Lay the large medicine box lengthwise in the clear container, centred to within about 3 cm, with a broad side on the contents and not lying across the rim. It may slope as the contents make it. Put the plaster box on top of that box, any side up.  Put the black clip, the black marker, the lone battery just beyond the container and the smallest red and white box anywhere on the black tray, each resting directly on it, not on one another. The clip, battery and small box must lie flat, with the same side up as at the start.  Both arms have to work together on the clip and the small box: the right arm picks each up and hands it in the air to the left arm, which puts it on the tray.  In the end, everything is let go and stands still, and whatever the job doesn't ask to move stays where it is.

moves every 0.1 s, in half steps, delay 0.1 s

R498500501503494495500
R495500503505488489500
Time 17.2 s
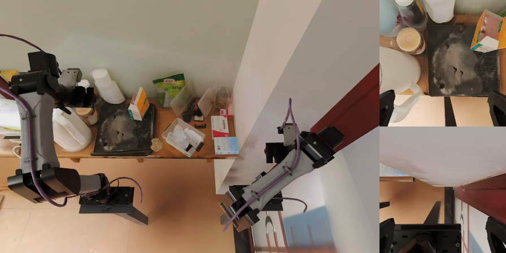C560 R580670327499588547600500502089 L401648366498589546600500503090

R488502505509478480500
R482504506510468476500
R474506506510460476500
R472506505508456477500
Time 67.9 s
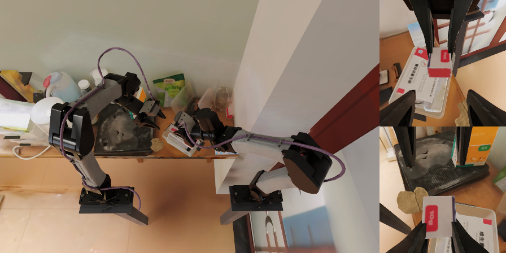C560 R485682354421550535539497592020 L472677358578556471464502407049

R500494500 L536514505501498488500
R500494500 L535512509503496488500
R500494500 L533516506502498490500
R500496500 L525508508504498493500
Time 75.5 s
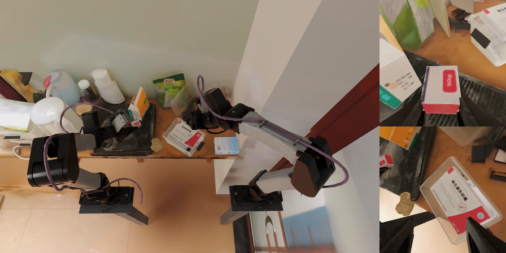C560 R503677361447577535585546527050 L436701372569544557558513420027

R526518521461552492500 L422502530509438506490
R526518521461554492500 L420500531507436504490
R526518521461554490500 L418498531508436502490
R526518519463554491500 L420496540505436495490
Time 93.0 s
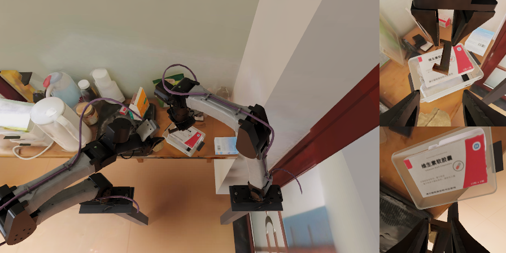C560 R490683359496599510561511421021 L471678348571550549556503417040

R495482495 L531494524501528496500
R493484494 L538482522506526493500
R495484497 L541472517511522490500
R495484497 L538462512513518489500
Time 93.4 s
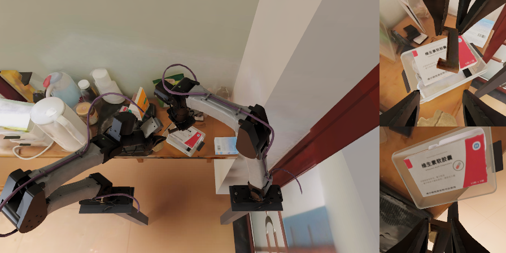C560 R490682359495599510561511422021 L473685352573556540549499413040

R497486497 L532464510511512490500
R497488497 L531466510510508492500
R497490497 L531470510508506492500
R497490497 L526472511508504492500
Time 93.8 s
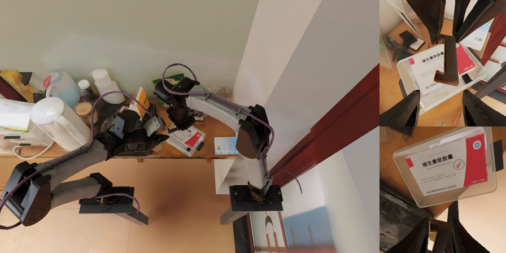C560 R490682359495599510561511422021 L476685353575554538545500411040

R497490497 L526474511508504492500
R497490497 L526474511508502494500
R497490497 L525474508508502494500
R499492498 L521472507506502493500
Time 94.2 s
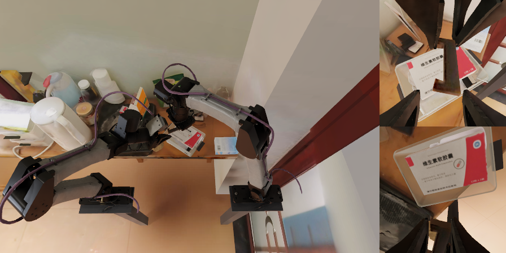C560 R490681359495599510562511422021 L478685354576553537544500410040

R500496498 L516470510506500493500
L514470510506500493500
L513470507505500495500
L513470507505500495500
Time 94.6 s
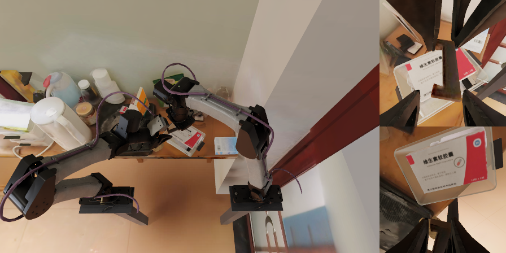C560 R489681358495599510562511422021 L478686354576553537544501410040

L513470507505500495500
L511472507505500495500
L511474505505500495500
L511474505505500495500
L511474505505500495500
L511474505503500495500
L511474505503500495500
L511476507503500495500
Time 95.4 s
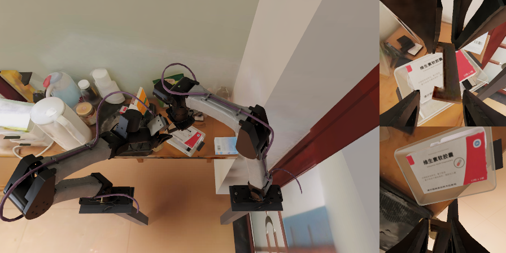C560 R489681358495599511562512422021 L479685354577552538544501410040

L509478504
L509480504
L509480504
L509480504
L507480504
L507480504
L509480504
L507480504
L507480504
L507480504
L510472502
L510466501
L509466498
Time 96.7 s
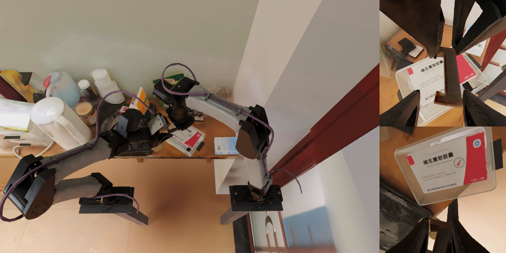C560 R489681358495599511562511422021 L480683355577551538544502410040

L505472495
L501482494
L499488496
L497494495498498501460
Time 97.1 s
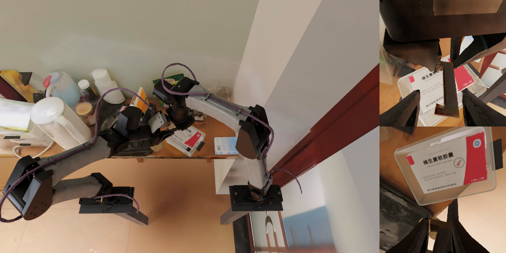C560 R489681358495599511562511422021 L481680355578549539543502410040

L499494496498498501460
L498492500500498500480
L498492500500498500480
L498492500500498500480
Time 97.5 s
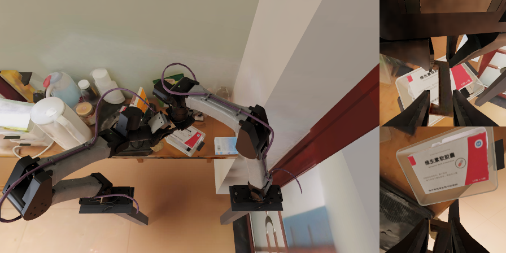C560 R489681359495599512562512422021 L481680354578550538543501410021

L498494500
L498494500
L498494500
L498494500
L498494500
R502500499500498500522 L498494500
R502500499500498500522 L498494500
R500500498500498500519 L498494500
L498494500
R495502503 L498494500
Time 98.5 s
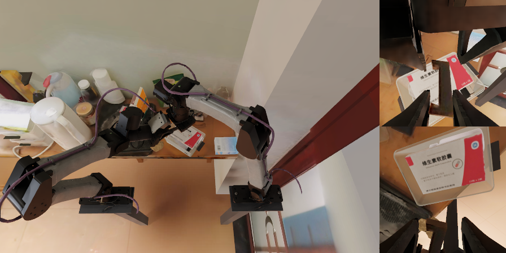C560 R490681358496599511563511423041 L481680354578550538543502410021

R495502505 L498494500
R497480503 L479488484
R501458504499500504500 L462484472500502502490
R499434506503494505500 L436480469497498503490
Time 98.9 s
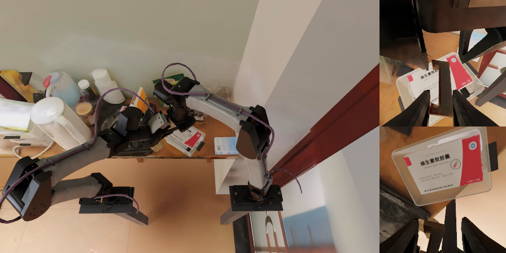C560 R491680358497599510563510423041 L480678354578549539543502410021

R498424510504486507500 L417492471493492504490
R502446507503486503500 L425512471488494507490
R506474510502478499500 L428534482483488508490
R503494513503470497500 L427550496481480510490
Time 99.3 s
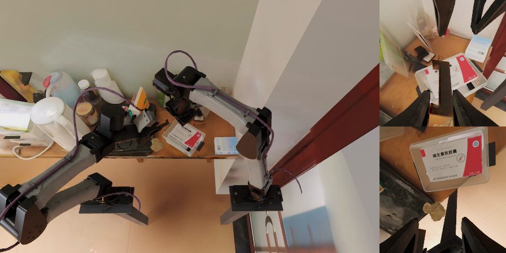C560 R490667358491599513568515428041 L469671353576546546550504413021

R498500518504468499500 L429554503481476510490
R494502525506466501500 L427550510483474508490
R492502531508464502500 L428546517486470507490
R490504531507466504500 L435544519486472505490
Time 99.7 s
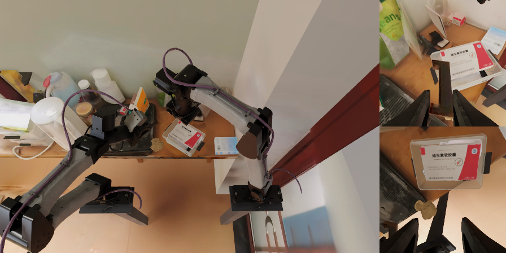C560 R492667357492599511579513441041 L457676356567551554562501422021

R490506532509464504500 L434550516486472505490
R487508534509462504500 L430552517486468505490
R487510534509466504500 L434550516486470505490
R487512534510464502500 L433550518488470505490
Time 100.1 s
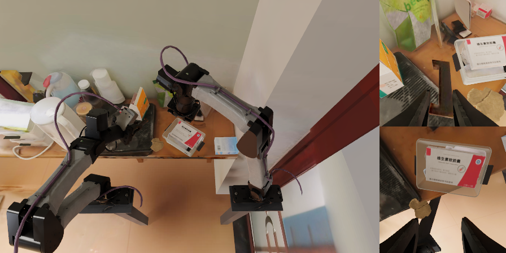C560 R492667360491599512589513457041 L446682361556555562574499433021

R487516534510462502500 L431548522489468503490
R487516534508466502500 L434546523491468504490
R489518536508466502500 L432546522491468502490
R488520538508464502500 L430546525493468502490
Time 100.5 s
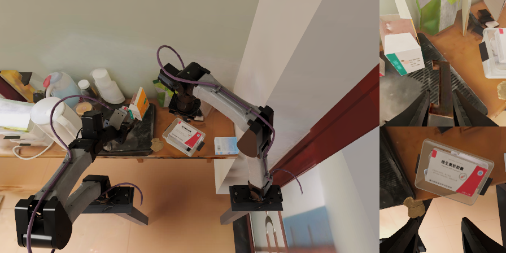C560 R492668361490599512596513474041 L436688364545559567584497446021

R486522538508466502500 L430546525493468502490
R487524536506464501500 L432548526495468503490
R487528536506464500500 L432548526495468503490
R486530538506464500500 L429550527497468503490
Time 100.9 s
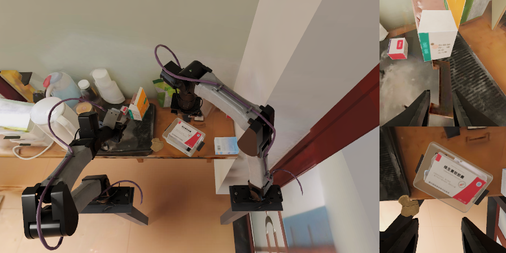C560 R493668364488599512599513492041 L425695368532563570592496461021

R484536539507460498500 L433556528497470503490
R483542543507454498500 L441562528499474504490
R482542537504466499500 L462544521503482503490
R482544539505464497519 L479534519505490503490
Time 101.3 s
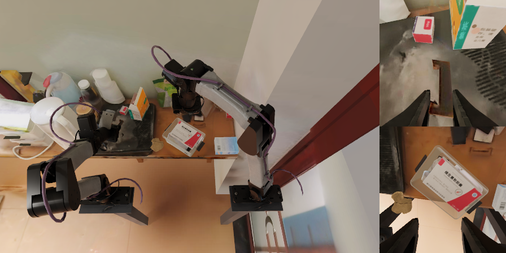C560 R493669366487598513598512513041 L416706372521567571597496475021

R481544541505460497519 L489524518510494502490
R482546545507452498510 L494528517506496501490
R486544548507448498500 L498532508
R487542550507446498500 L500522508
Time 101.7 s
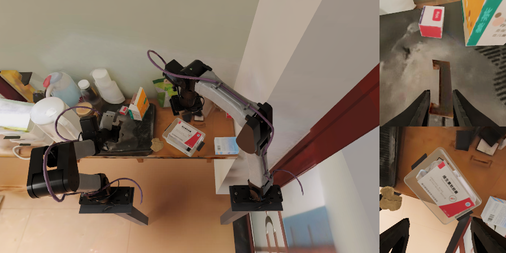C560 R494672369487599511594508533060 L414711375519567572597497477021

R488542548507446498500 L499516506
R486542548507444498500 L500510502
R483538549508444500500 L501510496
R483536549510444501500 L502510492500498500517
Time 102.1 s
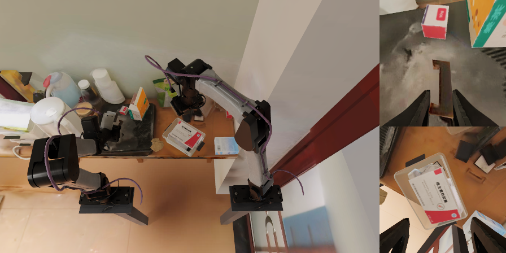C560 R495675373488599510582504557060 L413713376518565574598498478021

R483534551510444501500 L502510490498498500517
R483532551510444502500 L502512490496498499515
R483532551510444502500 L502512490
R485532552510444502500 L499496496500500500500
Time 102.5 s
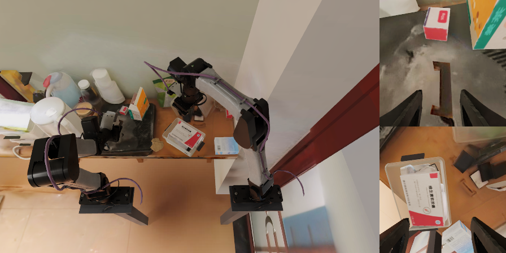C560 R496677376487599509563501578060 L413713377517564575598499479036

R485530552512444503500 L494478500504500501500
R483530549510442502500 L494472499
R483530549510442502500 L497468495
R483530549510444501500 L495454486498500500500
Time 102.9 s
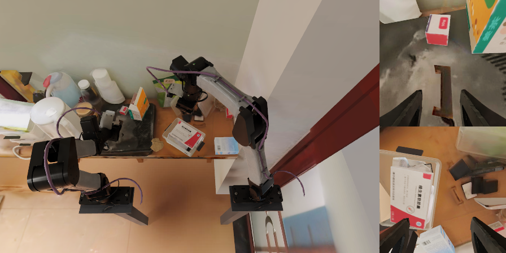C560 R497679380487599509539497592060 L413710377517562576598500479036

R486532548508444500500 L494440476492500500500
R486532546508444500500 L493428469484498498500
R489534545506444500500 L495432464474496496500
R492538541505444497500 L494446457461492492500
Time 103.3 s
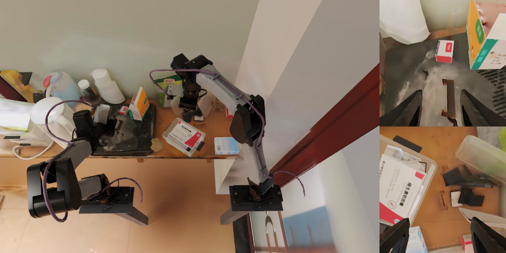C560 R497681384486599509511493599060 L411696377514559579598502480036

R492540539503444497500 L492458449452490492500
R492536531500460498500 L494484451456490493500
R493540527498464500500 L490480450460488494500
R493542527498466500500 L486472451462486495500
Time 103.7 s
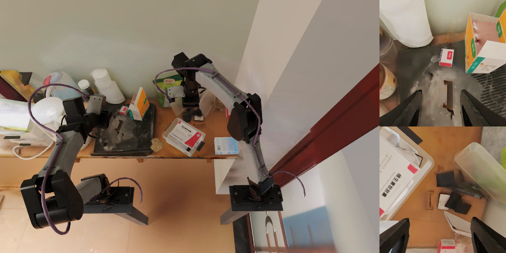C560 R497683388487599508486490599060 L410684376514568572599499483036

R493546527498466501500 L484454459466486497500
R493564529495470503500 L481438462469484500500
R493580529494472507500 L482444458465484499500
R492588531494478509500 L483458454463484499500
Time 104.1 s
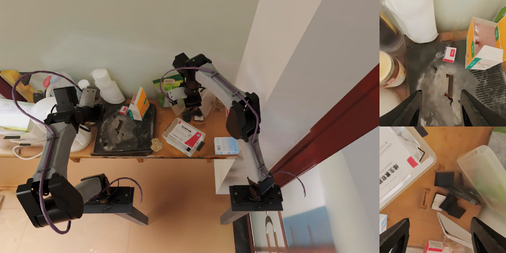C560 R498686389488599505469491595060 L407672374509574567599498489036

R491594527494486507500 L483456454465484499500
R485590527496492507500 L481454452465484499500
R481580524498496508500 L483456452467484500500
R482564522498500508500 L485460455471486501500
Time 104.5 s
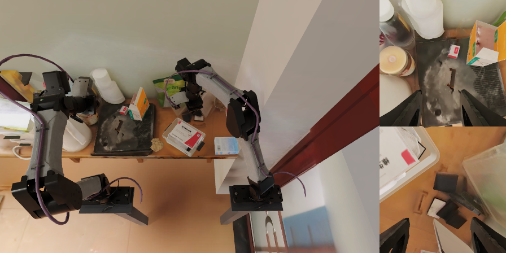C560 R499695391487599502462493592060 L404660373505580560600498495036

R485550519499502506500 L487472455473488501500
R487540517499502506500 L488480458475488500500
R490538514497504505500 L489484462477490500500
R493538513497504503500 L492492465482490499500
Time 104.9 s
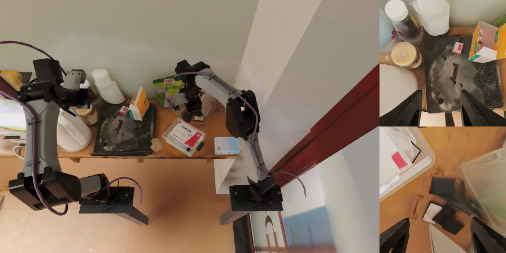C560 R498697392486599503461492592060 L403652370501584555600500499036

R493538511495504503500 L493494469484492500500
R493538511495504503500 L495496472485492500500
R493538511495504503500 L494494476485494500500
R493536511495504503500 L493492478487494501500
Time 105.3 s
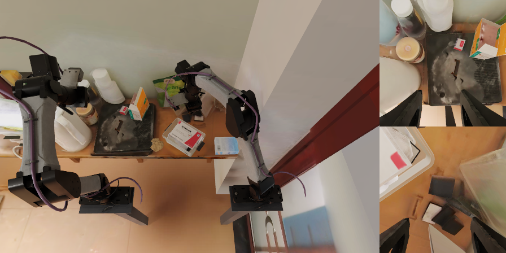C560 R498698392486599503461491591060 L402649369499585552600500501036

R493538511495504503500 L493492478487494501500
R493538511495504503500 L495494478490494499500
R493536511495504503500 L495500478490494499500
R493536511495504503500 L497506479490494499500
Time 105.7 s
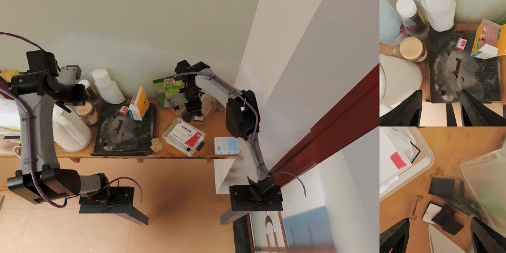C560 R498698392486599503461491591060 L401646368498586551600501502036

R493536511495504503500 L497508481490496499500
R493536511495504503500 L498506483490496498500
R493538511495504503500 L498506485492496498500
R496534509495504503500 L498506485492496498500
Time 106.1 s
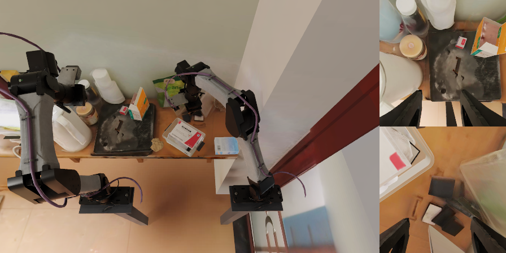C560 R497699392485599502461492592060 L401646368498587550600501503036

R496522507 L498506485492496500500
R497510505 L498506485492496500500
R497508505 L498506485492496498500
R499508504 L498506485492496498500
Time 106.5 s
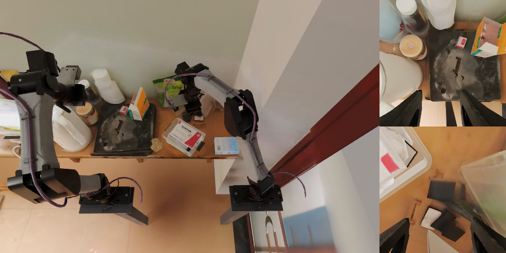C560 R497701393485599501461493592060 L401646368498587550600501503036

R499508506 L500506485492498498500
R499508506 L498506485492496498500
R499508506 L498506485492496500500
R499508506 L498504485494496500500
R499508504 L498504485494496500500
R497508503 L498504485494498499500
R497506503 L500504485494498499500
R498506501 L500506485492498498500
R498506501 L498506485494498500500
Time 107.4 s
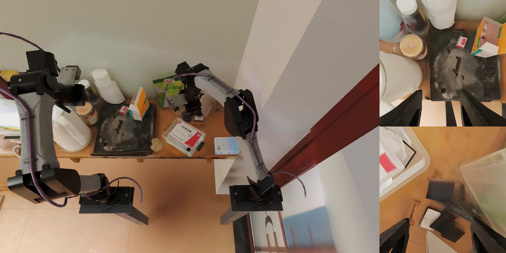C560 R497702393485599501461493592060 L401647367497587550600501503036

R498504501 L498506485494498500500
R498504501 L498506485494498500500
L498506485494498500500
L498504485494498500500
L499504487494498499500
L499504489
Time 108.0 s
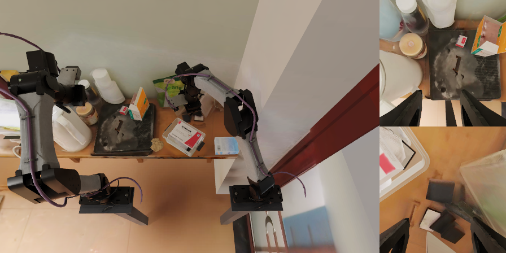C560 R497702393484599501461493592060 L401647367498587549600501504036

L500502492
L500502492
L500502494
L500502494
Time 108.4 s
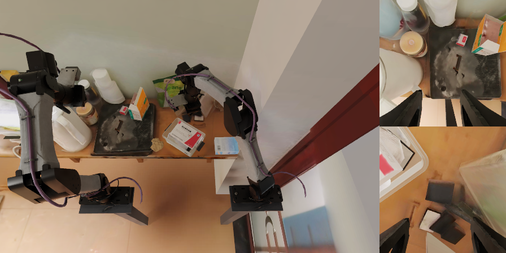C560 R497702393484599501462493592060 L401647366497588548600501504036

L500500494
L500500492
L500502494
L500500494
L500500494
L500500494
L500500494
R500520500 L500500494
R500542502 L500500494
R501568502
R499574506
R498558508
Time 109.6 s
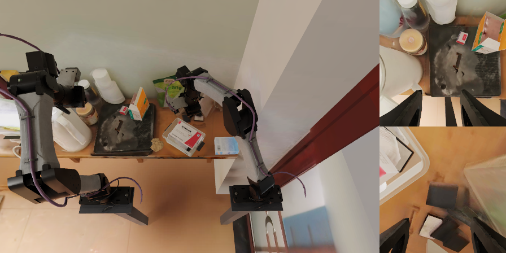C560 R497709393485599500462494592060 L401647366497588547600501504036

R495548511
R495538511
R496532509
R499534506
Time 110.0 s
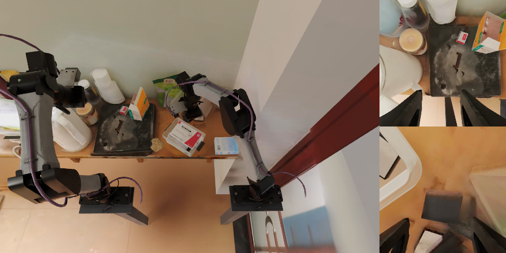C560 R497716393485599500462494592060 L401647366497588547600501504036

R501530504
R501528502
R501520502
R502518500
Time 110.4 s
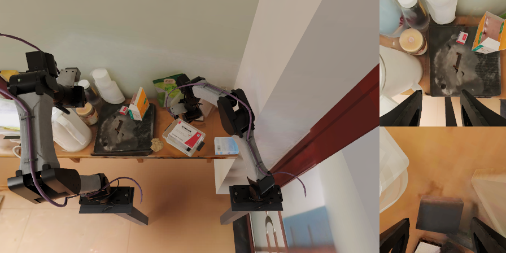C560 R496720394484599501462493592060 L401647366497588547600501504036

R502520500
R502520499
R505520497
R505516497
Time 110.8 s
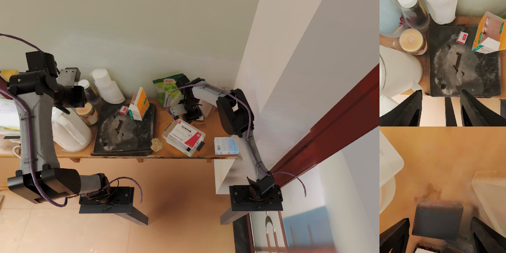C560 R496722394484599501462492592060 L401647366497588547600501504036

R505512497
R503512497
R503512497
R505512495
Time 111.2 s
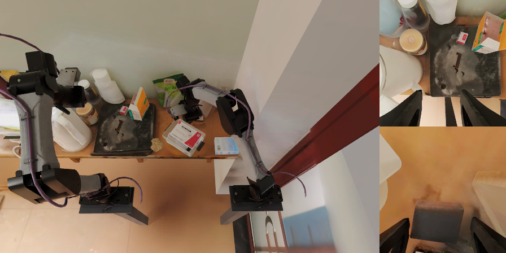C560 R496723395484599502462492592060 L401647366497588547600501504036

R505512495
R506512493
R506510493
R506510493
R506510493
R506510493
R506510493
R506510493
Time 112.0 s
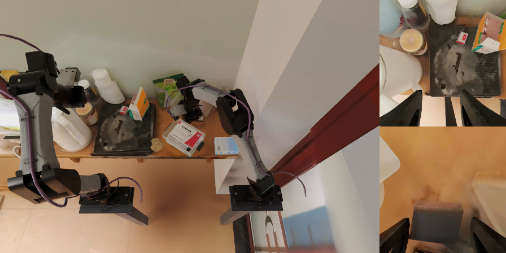C560 R496723395483599502462492592060 L401647366497588547600501504036

R505508495
R503506495
R503506495
R503506495
R503506495
R503506495
R503506495
R503506495
R503506495
R503506495
R503506495
R503510495497500497460
R503514495497500497460
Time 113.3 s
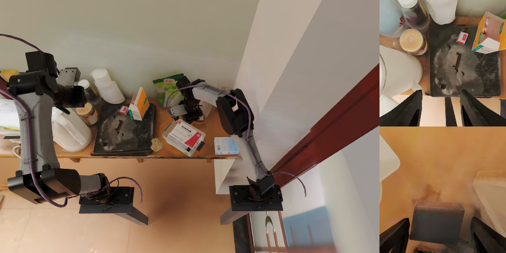C560 R496723395484599502462492592054 L401647366497588547600501504036

R502512499498500500460
R502512499498500500460
R496496501500500500460
R487480501504500501490
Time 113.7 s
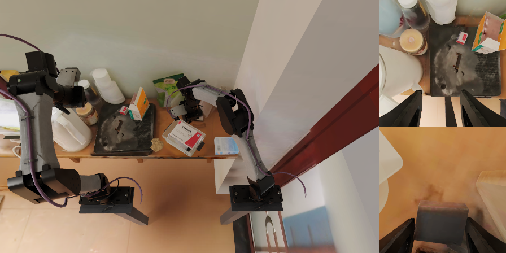C560 R496724394484599501462493592049 L401647366497588547600501504036

R488462499
R491442496
R494418492
R495396488
R490374491509500504490
R484352496512500509490
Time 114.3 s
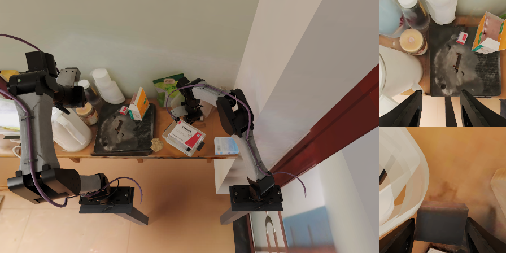C560 R498722391487599496462499593049 L401647366497588547600501504036

R482338498516502510490
R481336493516502510490
R484354490512502509490
R462382478511508507490
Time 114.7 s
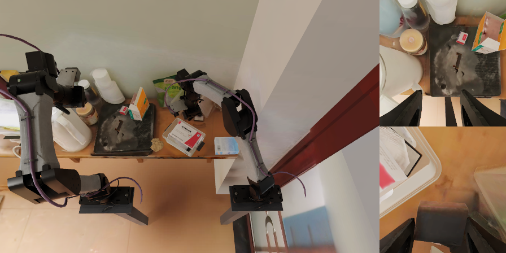C560 R497708390486599498462496593049 L401647366497588547600501504036

R440404466507514506490
R433420462507516506490
R423438464507518506490
R423462470507522504490
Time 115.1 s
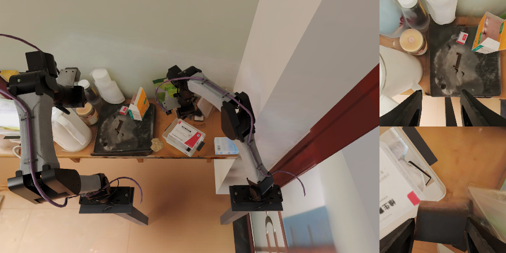C560 R489698384484599499465496594049 L401647366497588547600501504036

R426478475505526503490
R422486474507528506490
R418482473508528508490
R411472477510528511490
